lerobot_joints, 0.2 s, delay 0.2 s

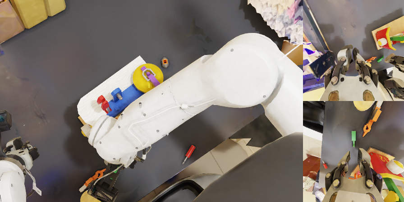R joints 19 -99 -43 -83 -6 -28 37, 328 73 60, -6 12 -99, 88 47 0, 23. L joints -44 -43 62 -110 -31 18 -18, 476 246 178, 48 -17 -86, -34 -94 -1, 0. Camera 208 46 1001, 22 -15 -96, -56 -83 0
{"right_j1.pos": 19.3, "right_j2.pos": -98.6, "right_j3.pos": -43.4, "right_j4.pos": -82.8, "right_j5.pos": -6.1, "right_j6.pos": -27.7, "right_j7.pos": 36.9, "right_grip.pos": 19, "left_j1.pos": -44.3, "left_j2.pos": -42.8, "left_j3.pos": 61.7, "left_j4.pos": -110.1, "left_j5.pos": -30.8, "left_j6.pos": 18.0, "left_j7.pos": -17.9, "left_grip.pos": 0}

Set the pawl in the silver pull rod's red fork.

{"right_j1.pos": 17.7, "right_j2.pos": -99.2, "right_j3.pos": -44.0, "right_j4.pos": -81.6, "right_j5.pos": -6.8, "right_j6.pos": -27.3, "right_j7.pos": 36.4, "right_grip.pos": 15, "left_j1.pos": -44.3, "left_j2.pos": -42.8, "left_j3.pos": 61.7, "left_j4.pos": -110.1, "left_j5.pos": -30.8, "left_j6.pos": 18.0, "left_j7.pos": -17.9, "left_grip.pos": 0}
